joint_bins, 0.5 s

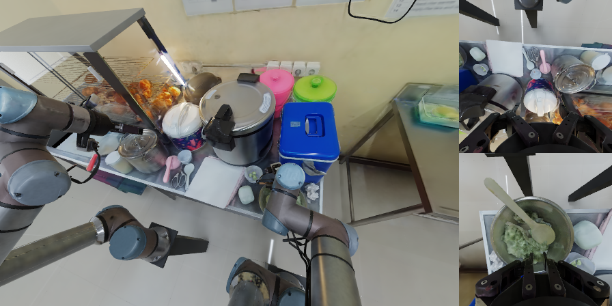R joints 82 -105 139 -134 -89 -6, 375 -228 122, 18 -2 -98, 3 100 -2, 24. L joints 73 -127 112 -103 -81 -16, 372 378 432, 50 2 -87, -3 100 0, 88. Camera 122 -164 847, 47 27 -84, 29 -95 -14

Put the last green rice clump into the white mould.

128 128 128 128 128 128 70 128 128 128 128 128 128 255
